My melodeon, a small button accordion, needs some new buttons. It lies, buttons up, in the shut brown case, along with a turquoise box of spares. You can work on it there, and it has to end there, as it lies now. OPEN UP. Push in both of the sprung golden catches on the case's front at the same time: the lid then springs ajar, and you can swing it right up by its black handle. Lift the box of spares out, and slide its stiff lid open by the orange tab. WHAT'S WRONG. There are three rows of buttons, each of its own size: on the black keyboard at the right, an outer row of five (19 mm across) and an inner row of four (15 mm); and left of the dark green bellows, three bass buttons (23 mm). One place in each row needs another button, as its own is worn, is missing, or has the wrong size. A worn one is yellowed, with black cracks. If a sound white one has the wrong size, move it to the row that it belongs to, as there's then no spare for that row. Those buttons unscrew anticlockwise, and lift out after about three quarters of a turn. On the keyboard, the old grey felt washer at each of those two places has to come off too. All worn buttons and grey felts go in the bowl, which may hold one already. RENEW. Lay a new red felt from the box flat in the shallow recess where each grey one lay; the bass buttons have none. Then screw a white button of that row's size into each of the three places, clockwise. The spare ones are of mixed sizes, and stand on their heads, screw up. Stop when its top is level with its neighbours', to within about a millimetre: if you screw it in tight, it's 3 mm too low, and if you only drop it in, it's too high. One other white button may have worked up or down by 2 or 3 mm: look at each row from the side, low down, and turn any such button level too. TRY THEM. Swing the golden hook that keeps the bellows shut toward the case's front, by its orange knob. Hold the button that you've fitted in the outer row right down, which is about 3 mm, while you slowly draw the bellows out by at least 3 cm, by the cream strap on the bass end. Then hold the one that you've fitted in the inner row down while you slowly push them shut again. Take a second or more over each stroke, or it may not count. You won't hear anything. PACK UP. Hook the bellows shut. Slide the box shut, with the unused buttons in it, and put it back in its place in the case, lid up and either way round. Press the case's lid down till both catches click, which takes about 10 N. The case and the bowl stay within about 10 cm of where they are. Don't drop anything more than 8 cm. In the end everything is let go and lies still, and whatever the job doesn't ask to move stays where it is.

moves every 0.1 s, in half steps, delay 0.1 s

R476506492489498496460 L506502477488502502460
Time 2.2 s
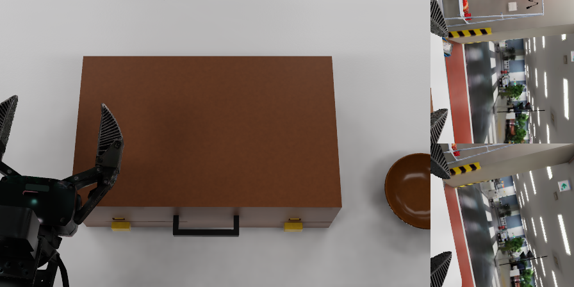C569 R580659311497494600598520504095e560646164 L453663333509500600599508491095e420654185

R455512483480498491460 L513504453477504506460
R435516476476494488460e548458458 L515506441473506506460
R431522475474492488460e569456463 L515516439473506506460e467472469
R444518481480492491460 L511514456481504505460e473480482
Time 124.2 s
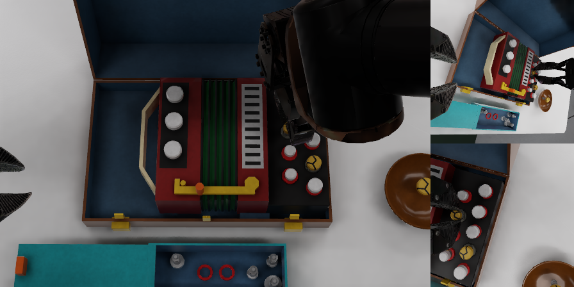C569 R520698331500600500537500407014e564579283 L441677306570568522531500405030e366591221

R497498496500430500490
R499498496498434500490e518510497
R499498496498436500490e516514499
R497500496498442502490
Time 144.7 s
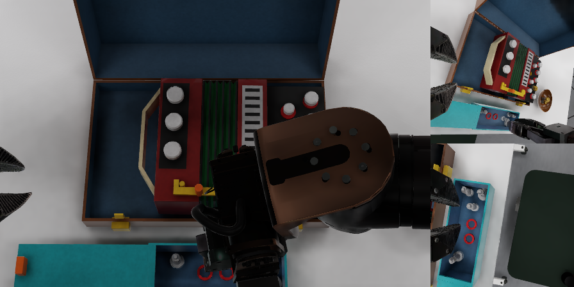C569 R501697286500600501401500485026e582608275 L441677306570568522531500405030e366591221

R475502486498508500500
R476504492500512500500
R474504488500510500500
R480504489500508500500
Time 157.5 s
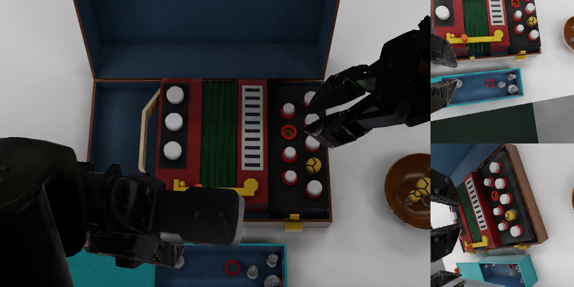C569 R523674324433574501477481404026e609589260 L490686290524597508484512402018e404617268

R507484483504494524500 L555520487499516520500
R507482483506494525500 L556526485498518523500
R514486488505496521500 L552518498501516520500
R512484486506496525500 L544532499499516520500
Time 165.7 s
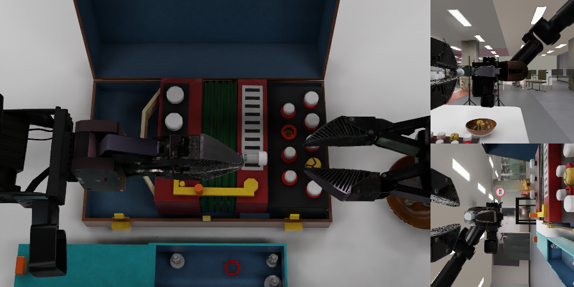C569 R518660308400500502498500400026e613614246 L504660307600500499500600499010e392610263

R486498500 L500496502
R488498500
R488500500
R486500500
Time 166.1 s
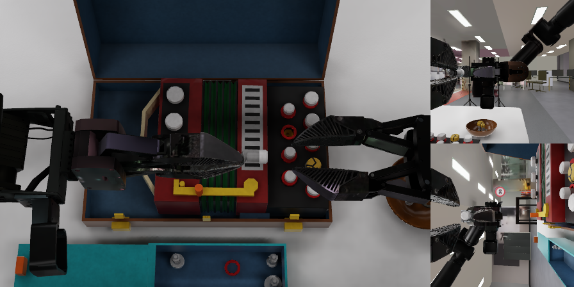C569 R515659308400500502498500400026e612615246 L504660308600500499500600500010e392610263

R488500500
R494498499
hold
hold
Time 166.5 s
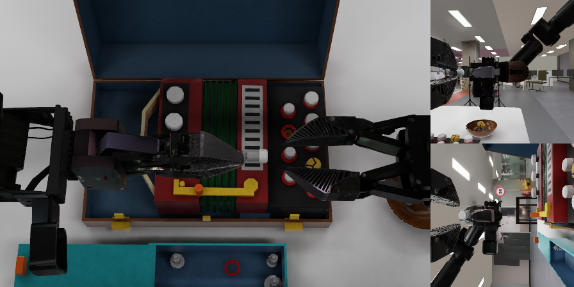C569 R514659308400500502498500400026e612615247 L504660308600500499500600500010e392610263

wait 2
R498500500
R494500501
R488500502
R482500503500498500500
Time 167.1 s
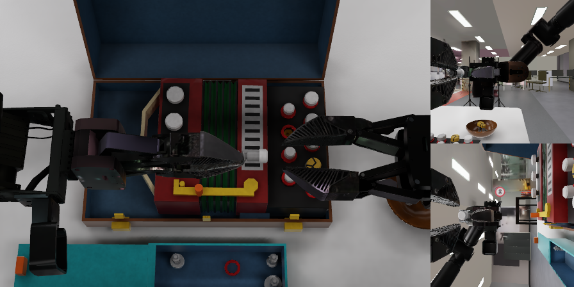C569 R513659308400501502498500400026e612615247 L504660308600500499500600500010e392610263

R484498501
R488500502
R486500502
R486500500
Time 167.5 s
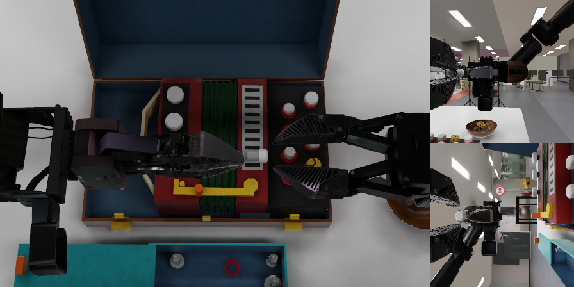C569 R511659308400501501499500400026e611615248 L504660308600500499500600500010e392610263

R488498500
R490500500
R494500499500498500480
R498500498500498500480
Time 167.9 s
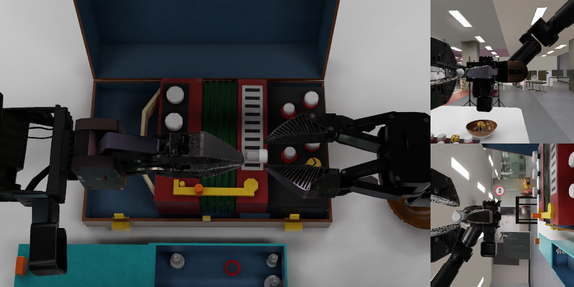C569 R508659308400501501499500400021e610616249 L504660308600500499500600500010e392610263

R500500500500500500485
R500500502500500500493
R500500502500500500493
R500500502500500500493
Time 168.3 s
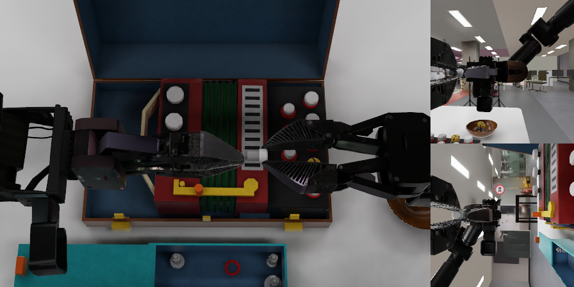C569 R508659308400501500500500400014e610616249 L504660308600500499500600500010e392610263

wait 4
L502500498500502500514
L502500498500502500513
L502502498500500500511
L498504502
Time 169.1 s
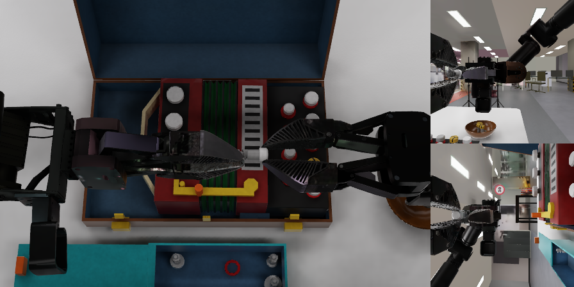C569 R508659308400501500500500400014e610616249 L505660308600500499500600500021e392610264

hold
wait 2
L484502501
L470500501
L462502502
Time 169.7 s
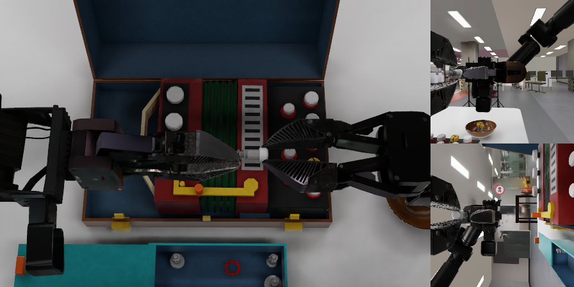C569 R508659308400501500500500400014e610615249 L502660307600500499500600499022e391610263

L462500504
R503502508510500488490 L450504502494498511507
R507506517523500476490 L440506504489494522507
R512504522526498474490 L432504503488492524506
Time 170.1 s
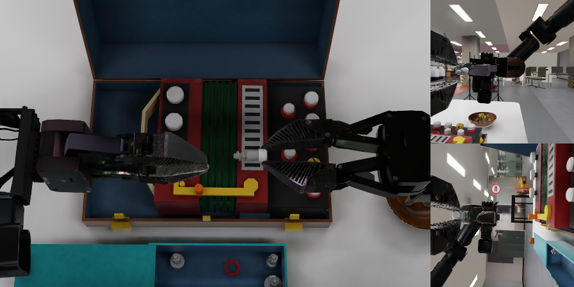C569 R509660309400507500500505400014e611614249 L493661307600505500495600496025e388607260

R509506521522496474490 L431504499486492525500
R506504513516498483490 L449504500489494518500
R506502513516496483490 L452504502491492518500
R508510513519494479490 L441510499487490522500
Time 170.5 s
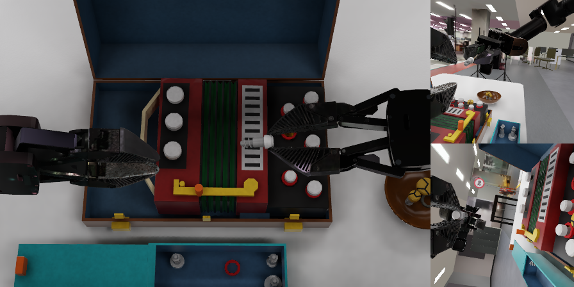C569 R510662313403523500504520402014e612608251 L481663307597522504479597486029e381601254

R506500515516496483490 L447504500491492518500
R506504513516496483490 L449506500491492518500
R506510515519494479490 L441512499487488522500e475490457
R506504513516494483490 L449508500492488515500e480494463
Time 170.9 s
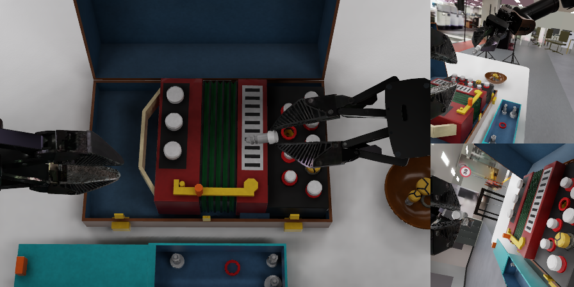C569 R511664315407536500512531406014e613605252 L469666307592537508465591476029e376598248

R506504513517492481490 L457504499494490511500
R508512515520490474490 L453512497491488518500
R507510521522488472490 L458508503492490515500
R505510519522484472490 L472502500495494509500
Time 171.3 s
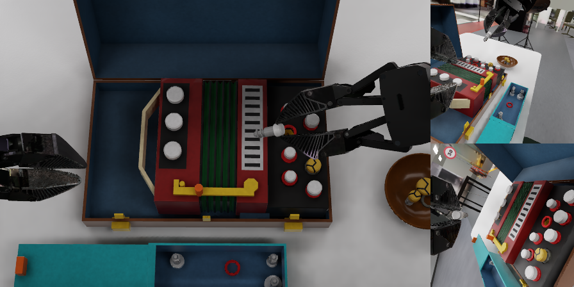C569 R513666319414551501523541412014e613601254 L459669307586549513457584467029e372596240

R506512515522484472490 L472504500495492509500
R507512517520484473490e488490516 L466510501496490511500
R506514515518482473490 L464512500494490513500
R503512518518480473490 L460512500494488515500
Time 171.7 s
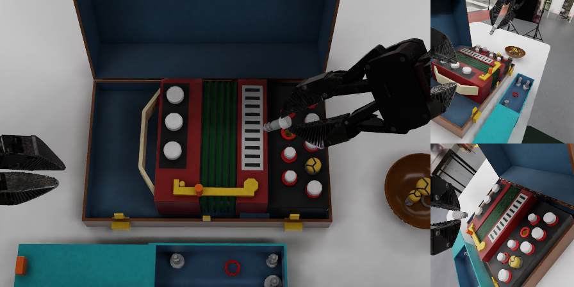C569 R515670322428570500545547424014e610597258 L451672307580557516452578460029e370594235

R507514519518480473490 L464510502496488511500
R509514519518480473490 L472510500495490509500
R510518515516480471490 L478512500495492509500
R506518515514480471490 L482510499497492507500
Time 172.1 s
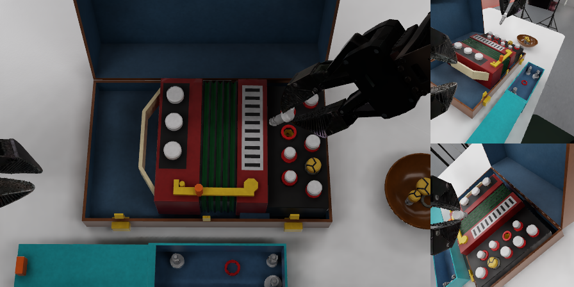C569 R517673325444583500565544438014e605594264 L444675307574564519449573454029e368593231

R506518515512478472490e461466537 L484508501499494506500
R508520513512476472490e458460539 L486506500499494506500
R510520515511476470490 L490504502
R510522513509476470490 L492504499498496502500
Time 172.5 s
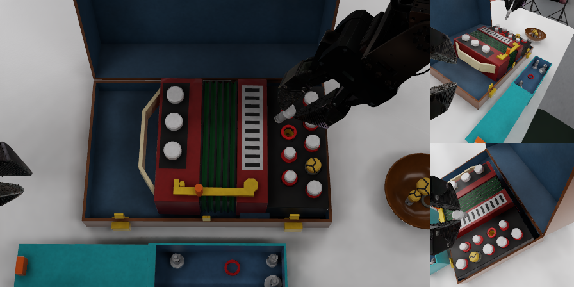C569 R518677328459591500580536452014e598589270 L441676307571567521448570451029e368593228

R508522511507474470490 L494502501473474494500
R508522511507474470490e437458536 L498500500449450486500
R508524509505474471490e427448536 L499504496443444483500
R514522510505474469490 L503504491440444481500
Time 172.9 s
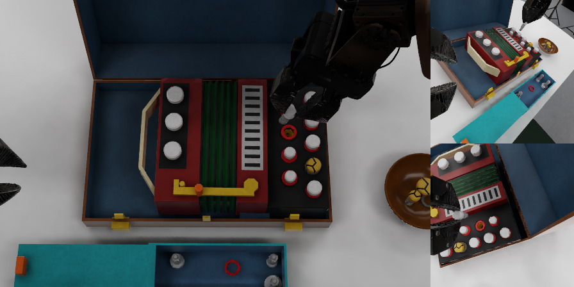C569 R519682329481598499595518473014e585583277 L440676308570568522472554421029e367593225

R511524508505474469490 L503502493440444481500
R509524505503476471490e417472523 L505502493445448483500
R507514503501484482490 L505498495468470491500
R509508505501496492490 L504494497466468489500
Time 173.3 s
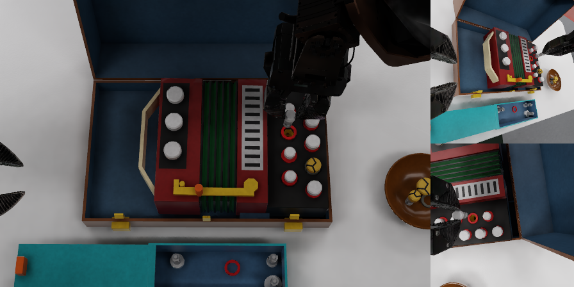C569 R519686330498600500599502488014e572577282 L440677307570569522506524403029e367593222

R507510503 L502494502449450484500
R504514501e474484504 L502496500468468491500
R504518499e468482503 L504494501493494497500
R511510506
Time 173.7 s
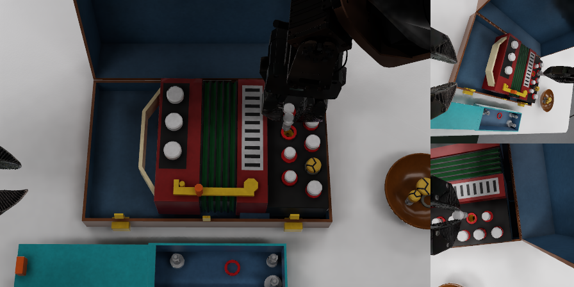C569 R519688330499600500599501488014e568576282 L440677306570568521530500405029e366592221

R509510503
R502512500
R504510499e486496502
R504506501e486494502
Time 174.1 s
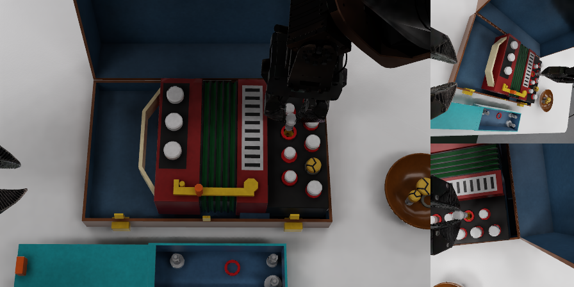C569 R520690330499600500599501488014e566575283 L440677307570568521530499405029e366592221

R507500503
R504500501
hold
hold
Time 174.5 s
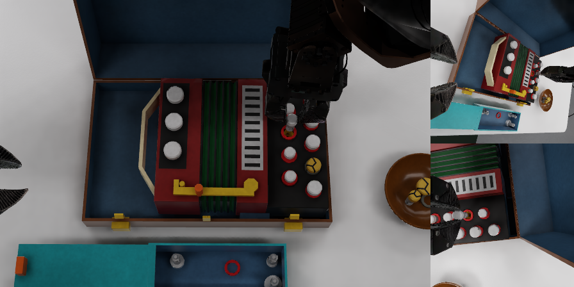C569 R520690331500600500599500488014e565575283 L440677307570568521530499405029e366592221

R500506500
R500514498
R500522498
R502522500
R502514502e482500503
R503510504e480496501
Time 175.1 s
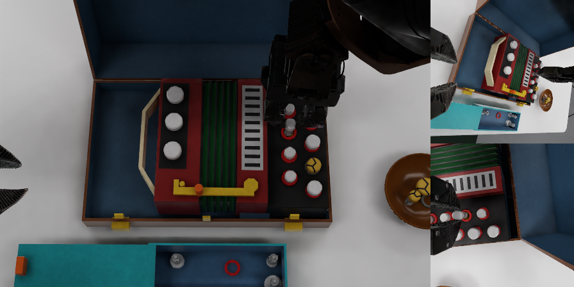C569 R520694330499600500599501488014e564576283 L440677307570568521530499405029e366592221

R503506506
R500504502
R500502500
R500500498
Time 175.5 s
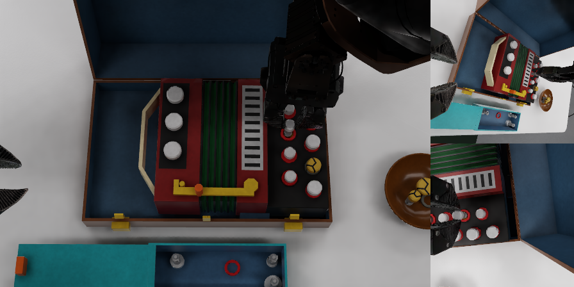C569 R520694330500600500599500488014e561575283 L440677307570568521530499405029e366592221

R501498496
R501498496
R504502499
R506504501
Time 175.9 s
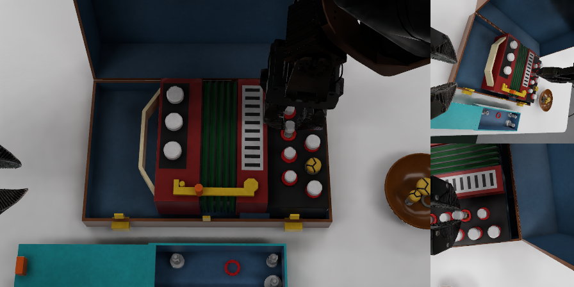C569 R520694330500600500599500488014e561575283 L440677307570568521530499405029e366592221

R505504503e490498502
R505506505e488502502
R501504508
R501506506
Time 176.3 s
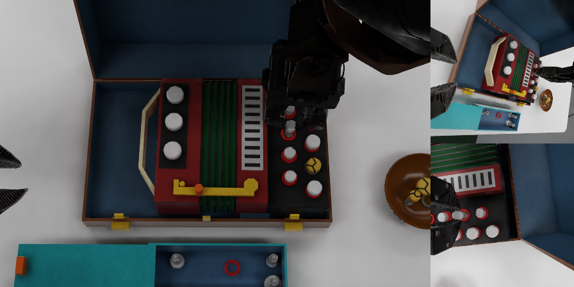C569 R520695330500600500599500488014e560575283 L440677307570568521530499405029e366592221

R499506504
R498502502
R498502500
R500502500
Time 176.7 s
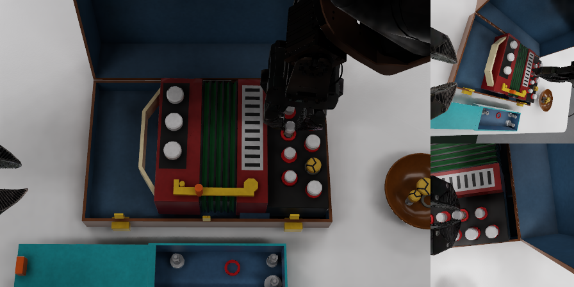C569 R520696330500600500599500488014e560576283 L440677307570568521530499405029e366592221

hold
hold
hold
hold
hold
hold
hold
R500502500
R500500500
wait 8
R500502502
R500504502
R498506500
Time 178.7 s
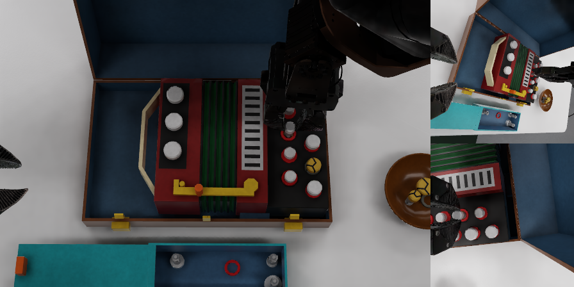C569 R520696330500600500599500488014e560576283 L440677307570568521530499405029e366592221

R498506498
R498506498
R500506498
R499506496
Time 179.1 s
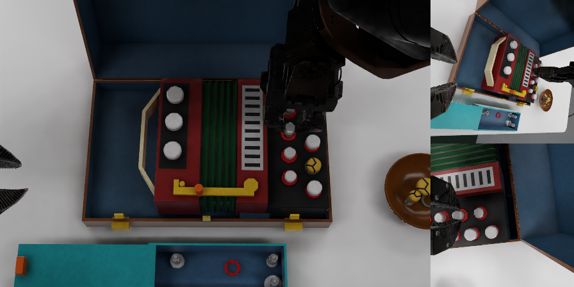C569 R520697330500600500599500488014e560576283 L440677307570568521530499405029e366592221

R500506498
R502504500
R500506500
R500506500
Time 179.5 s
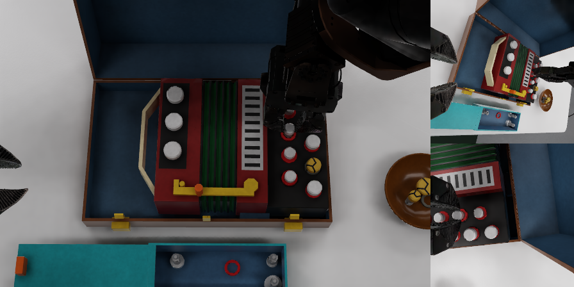C569 R520697330500600500599500488014e560576283 L440677307570568521530499405029e366592221

R500504500
R500502500
hold
R500500500
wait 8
R500500500500532500490
R500500500500562500490
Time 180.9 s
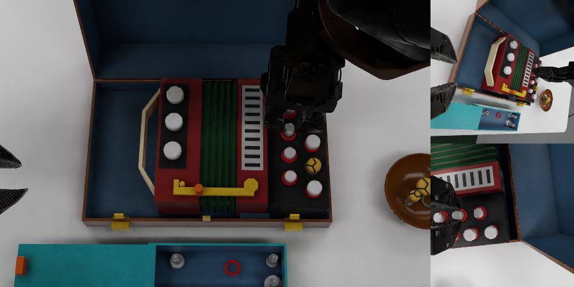C569 R520697330500600500598500479014e560576283 L440677307570568521530499405029e366592221

R500500500500568500490
R500500500500564500490
R500500500502564500490e532512497
R500500500502562500490e532518497
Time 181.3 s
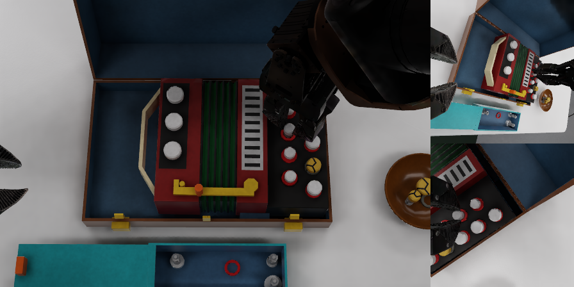C569 R520697331500600500580500439014e563575283 L440677307570568521530499405029e366592221

R498500498500564502490
R498500498500564502490
R498502498500564500490
R498502498500566500490
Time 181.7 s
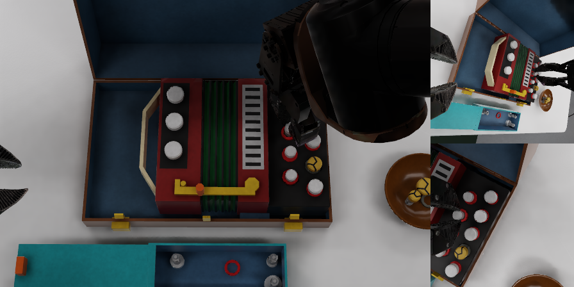C569 R520697331500600501542501409014e566578283 L440677307570568521530499405029e366592221

R498502498500568500490e498538502
R498502498498570500490e498546502
R498504498498576502490
R500504498498580502490
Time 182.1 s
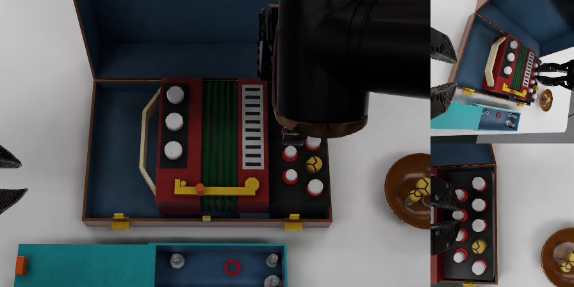C569 R520697331501600501485501401014e564586283 L440677307570568521530499405029e366592221

R500504498498572502490
R500504498498562500490
R500504498498552500490
R500504498498546502490
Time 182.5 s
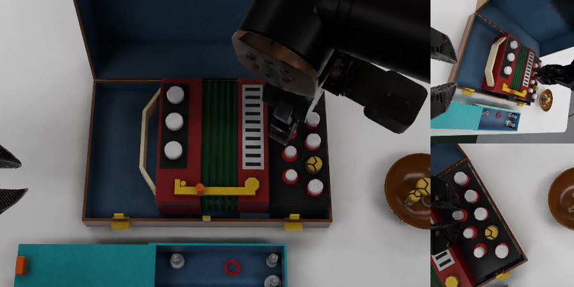C569 R520697331501600501446501416014e561593283 L440677307570568521530499405029e366592221

R500504498498542502490
R500504498498540500490
R500504498498538500490e498508498
R500504498498536502490e506504499
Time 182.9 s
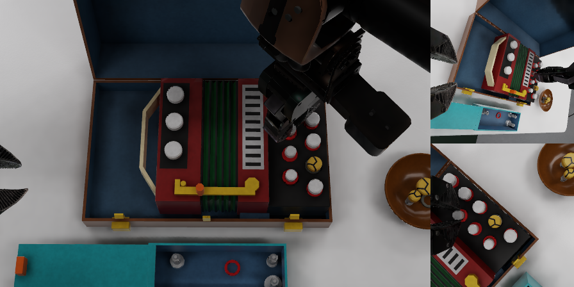C569 R520697331501600500424501435014e560599283 L440677307570568521530499405029e366592221

R502502500500534500490
R502504498500536500490
R502504498500542502490
R502504500498548502490
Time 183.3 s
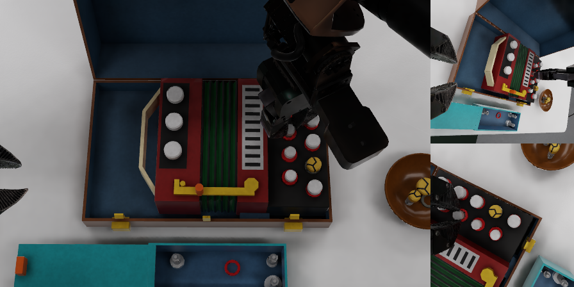C569 R520697331501600501408501462014e563602281 L440677307570568521530499405029e366592221

R502506498498554502490
R502504498500560500490
R502504498500560500490
R502502498500556502490
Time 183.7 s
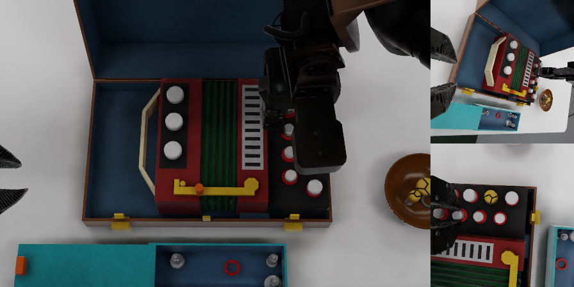C569 R520698331501600500400501498014e571607279 L440677307570568521530499405029e366592221

R502502498500556502490
R502500498500554500490
R502500498500554500490
R502500498500554500490
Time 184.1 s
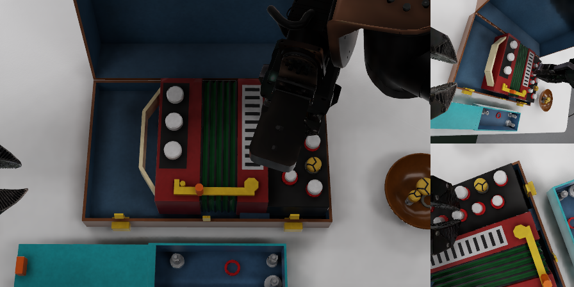C569 R520698331500600499407501537014e578612275 L440677307570568521530499405029e366592221

R502500498500554500490
R502500498500556500490
R502502498500556502490
R502502498500556502490
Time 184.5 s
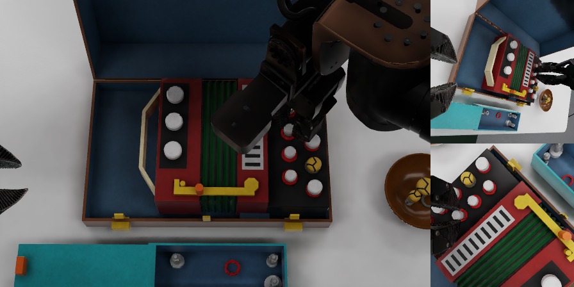C569 R520698331500600499434501575014e580617272 L440677307570568521530499405029e366592221

R502502498500556500490
R502500498500556498490
R501502496500558500490
R502502498500560500490
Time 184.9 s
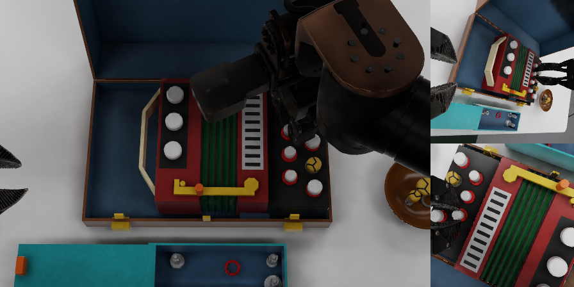C569 R521698331500600500470500595014e576621271 L440677307570568521530499405029e366592221

R502502498500562500490
R501502496500564500490
R501504496500568500490
R501504496498574500490e447500512
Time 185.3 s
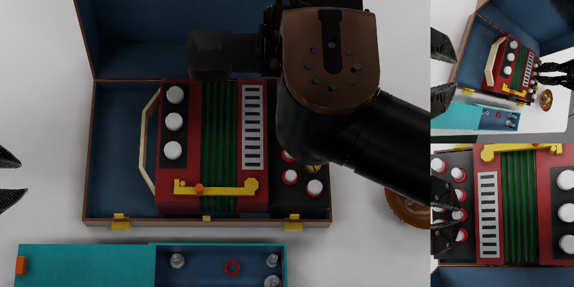C569 R521697331500600500516500599014e570624272 L440677307570568521530499405029e366592221

R502504498498544500514e469496509
R502500498500512500510
R502502498500500500508
hold
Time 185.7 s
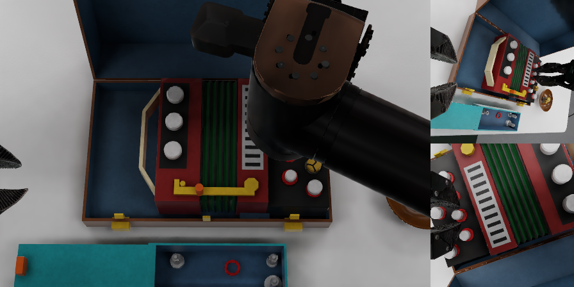C569 R521698331500600500535500594022e565624273 L440677307570568521530499405029e366592221

hold
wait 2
R502490500
R500478500
R500470502
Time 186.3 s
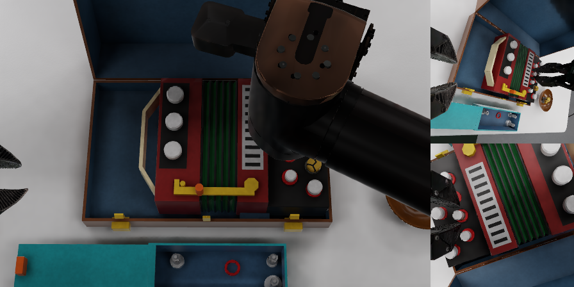C569 R521696330499600499535501594023e566623273 L440677307570568521530499405029e366592221

R499468504
R500482502
R498492502
hold
